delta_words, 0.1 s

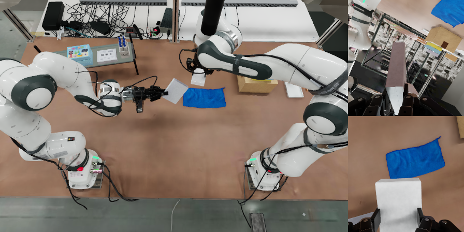R 146 797 586, 2 100 -1, 97 -3 -25, 59. L -26 890 537, 100 -2 8, -6 47 88, 25. Camera 1159, 2 91 40, 100 -2 0

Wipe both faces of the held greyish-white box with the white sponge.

R right 46 down 6 away 28 ccw 7 tipleft 1 close 39 L left 1 down 4 near 1 tipaway 25 tipleft 3 close 24
